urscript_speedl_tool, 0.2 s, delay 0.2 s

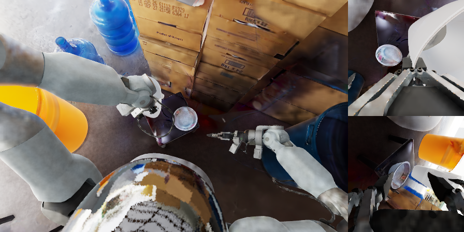R 194 884 150, -83 53 15, -55 -82 -14, 67. L -96 775 263, 9 98 15, -57 -8 82, 4. Camera 1228, 0 96 28, 100 0 0

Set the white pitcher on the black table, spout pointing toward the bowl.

speedl(in_tool([0.000, 0.000, 0.000, 0.00, 0.00, 0.00]), a=5) # right
rq_move(67) # right
speedl(in_tool([-0.031, -0.037, 0.007, 0.02, -0.02, 0.03]), a=5) # left
rq_move(255) # left
